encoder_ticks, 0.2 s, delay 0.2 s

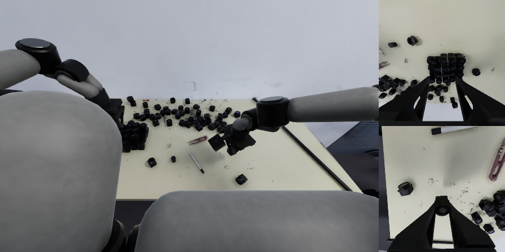R joints -76 55 -92 -129 -3 41 -58, 360 -108 72, 1 -1 -100, 92 40 0, 26. L joints -39 84 -26 -108 -21 -80 -73, 397 332 170, 0 0 -100, 0 100 0, 54. Torso joints 520. Base. Camera 64 62 510, 69 0 -72, 0 -100 0
1178,2677,1005,583,2008,2516,1387,26,1605,3008,1756,820,1812,1140,1222,54,520,0,0,2048

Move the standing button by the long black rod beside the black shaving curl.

1185,2622,1020,601,2008,2535,1378,22,1605,3008,1756,820,1812,1140,1222,55,520,0,0,2048
